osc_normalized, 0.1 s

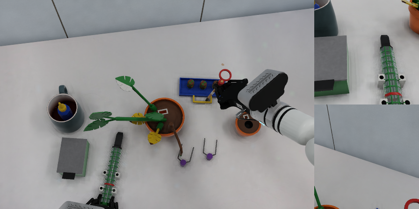R 466 -167 145, 67 44 -60, 55 -83 0, 5. L 244 135 18, 63 -18 -76, -28 -96 0, 25. Camera 102 23 1030, 35 -4 -94, -11 -99 0

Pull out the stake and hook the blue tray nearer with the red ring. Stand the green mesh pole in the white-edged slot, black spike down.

[-0.002, -0.001, -0.001, 0.000, 0.000, 0.000, 1.00, -0.005, 0.004, -0.006, 0.002, 0.004, 0.001, 1.00]
